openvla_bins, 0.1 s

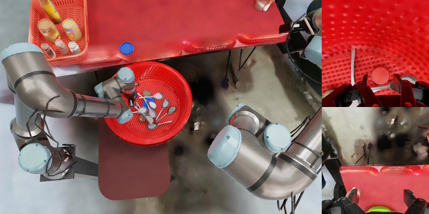R 501 -297 842, -4 -16 99, -99 11 -2, 87. L -174 -34 1298, -4 37 93, -20 -91 36, 53. Camera 1116, -1 -34 -94

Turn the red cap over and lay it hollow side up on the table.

128 128 128 128 128 128 254 128 129 131 128 128 128 153
